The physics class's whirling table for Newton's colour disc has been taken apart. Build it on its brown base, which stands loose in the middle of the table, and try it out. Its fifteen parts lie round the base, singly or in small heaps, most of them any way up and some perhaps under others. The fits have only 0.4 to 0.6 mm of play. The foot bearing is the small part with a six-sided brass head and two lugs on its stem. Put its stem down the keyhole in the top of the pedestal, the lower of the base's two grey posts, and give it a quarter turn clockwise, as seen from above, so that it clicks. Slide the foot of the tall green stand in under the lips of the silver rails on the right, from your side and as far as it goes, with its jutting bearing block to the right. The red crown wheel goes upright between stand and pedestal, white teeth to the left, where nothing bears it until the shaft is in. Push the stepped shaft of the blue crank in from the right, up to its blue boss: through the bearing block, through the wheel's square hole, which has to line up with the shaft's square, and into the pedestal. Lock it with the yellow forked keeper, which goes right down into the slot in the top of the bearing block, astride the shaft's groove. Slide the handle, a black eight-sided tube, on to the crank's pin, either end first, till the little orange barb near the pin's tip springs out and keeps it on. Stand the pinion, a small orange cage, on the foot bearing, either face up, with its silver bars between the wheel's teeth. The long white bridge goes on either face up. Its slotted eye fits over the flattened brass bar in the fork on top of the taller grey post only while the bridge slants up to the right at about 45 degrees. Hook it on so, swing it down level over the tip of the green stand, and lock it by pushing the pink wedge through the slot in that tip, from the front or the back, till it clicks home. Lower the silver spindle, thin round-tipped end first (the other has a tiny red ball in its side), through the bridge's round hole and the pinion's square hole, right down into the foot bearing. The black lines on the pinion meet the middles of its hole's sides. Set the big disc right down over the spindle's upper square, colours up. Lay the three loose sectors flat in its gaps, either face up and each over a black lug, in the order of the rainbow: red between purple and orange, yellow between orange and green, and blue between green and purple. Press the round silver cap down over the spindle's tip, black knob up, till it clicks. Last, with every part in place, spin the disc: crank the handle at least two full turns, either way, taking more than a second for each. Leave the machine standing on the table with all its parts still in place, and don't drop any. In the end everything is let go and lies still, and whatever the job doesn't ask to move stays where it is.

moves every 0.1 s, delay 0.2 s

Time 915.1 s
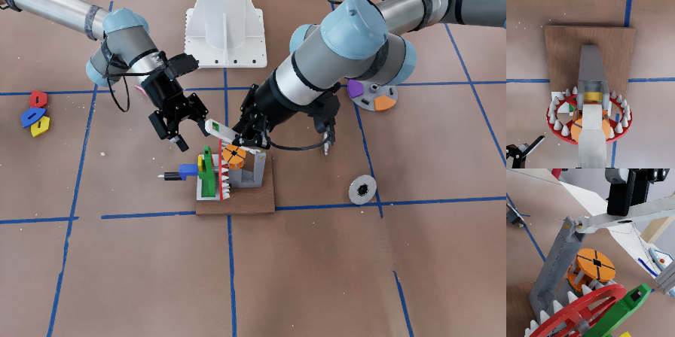C564 R477666342554550432450455426086 L497642334450587498503500400026

L504505500
L505505500
L505505500
L504505500
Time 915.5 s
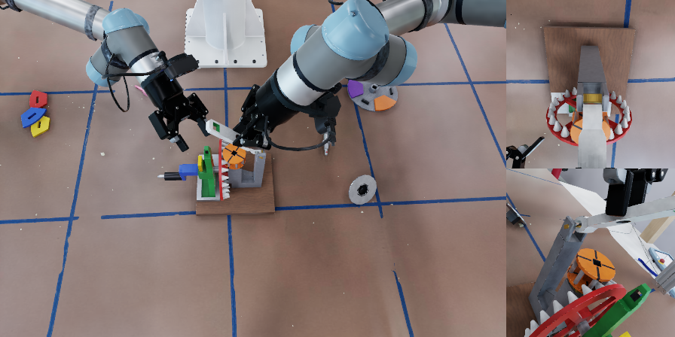C564 R477666342554550432450455426086 L497643334450587498503500400026

L504505500
L504504500
L504505500
L504505500
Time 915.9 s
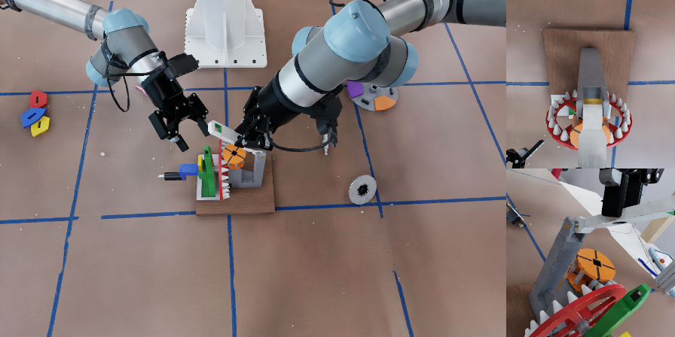C564 R477666342554550432450455426086 L498643334450587498503500400026

L504505500
L504505500
L504504500
L504504500
